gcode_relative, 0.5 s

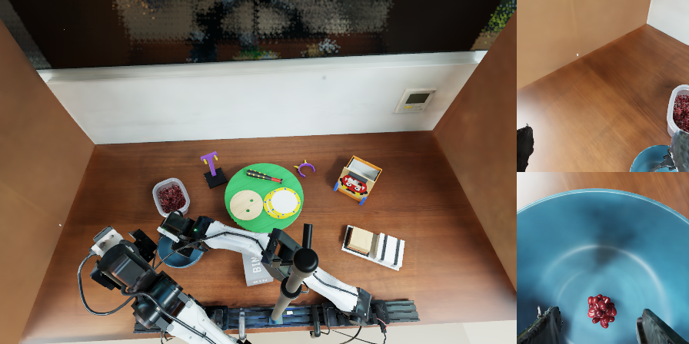R 238 319 60, 19 46 -87, 93 -38 0, 45. L 128 397 340, 57 69 -45, 77 -64 1, 90. Camera -106 41 1012, 55 0 -83, -3 -100 -2

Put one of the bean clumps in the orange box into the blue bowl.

T1 G91 G1 X59.2 Y-44.6 Z61.4 A-0.7 B-2.4 C-4.3 S46.0
T2 G91 G1 X0.0 Y0.0 Z0.0 A0.0 B0.0 C0.0 S90.2
